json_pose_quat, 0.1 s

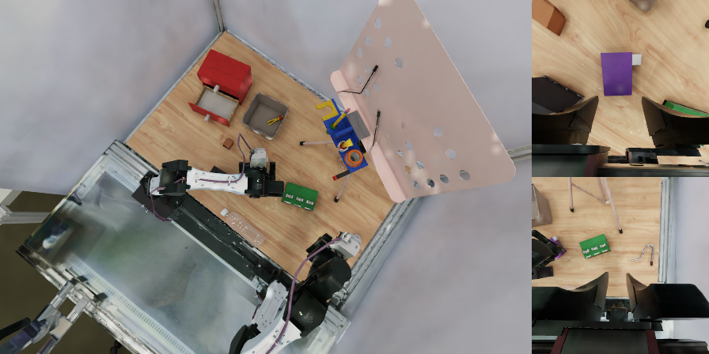R 221 -313 287, 74 1 -67, 1 -100 0, 34. L 292 9 63, 48 33 -81, 60 -80 3, 86. Camera 170 -107 1087, 13 8 -99, 60 -80 1
{"right": {"position": [0.221, -0.313, 0.287], "rotation": [0.004, -0.914, -0.004, -0.406], "gripper": 0.034}, "left": {"position": [0.292, 0.009, 0.063], "rotation": [0.083, -0.901, -0.304, -0.297], "gripper": 0.086}}

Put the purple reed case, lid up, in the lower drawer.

{"left": {"position": [0.302, 0.023, 0.064], "rotation": [0.101, -0.893, -0.314, -0.307]}}
